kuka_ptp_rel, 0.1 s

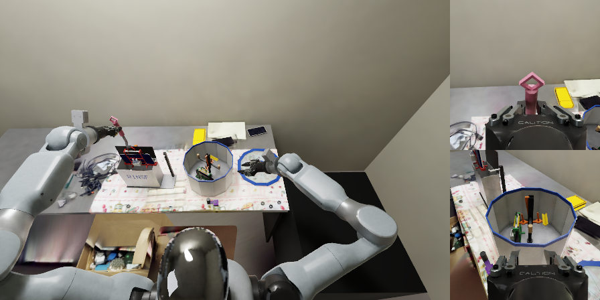R joints -122 -26 87 98 81 -24 -30, 567 -163 255, 43 63 -65, 83 -56 1, 44. L joints 71 49 -39 -84 -136 34 5, 650 396 508, 80 -10 -59, -12 -99 1, 20. Camera -51 -62 1164, 64 -2 -77, -5 -100 -2

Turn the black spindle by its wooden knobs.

R: GRIP(43.9)
L: PTP_REL {A1 1.86, A2 0.03, A3 -0.20, A4 2.41, A5 0.85, A6 0.06, A7 1.48}
L: GRIP(0.0)
